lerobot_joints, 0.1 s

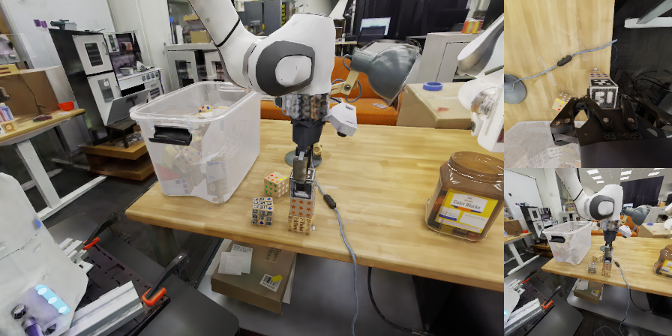R joints -33 20 5 -127 -1 147 -134, 486 -259 148, 1 0 -100, -96 -28 -1, 56. Camera -1 -468 486, 70 52 -49, 57 -82 -5
{"j1.pos": -32.7, "j2.pos": 20.0, "j3.pos": 4.5, "j4.pos": -127.2, "j5.pos": -1.3, "j6.pos": 147.0, "j7.pos": -134.4, "grip.pos": 64}

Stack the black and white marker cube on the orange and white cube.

{"j1.pos": -32.4, "j2.pos": 20.2, "j3.pos": 4.3, "j4.pos": -127.1, "j5.pos": -1.4, "j6.pos": 146.9, "j7.pos": -133.9, "grip.pos": 18}
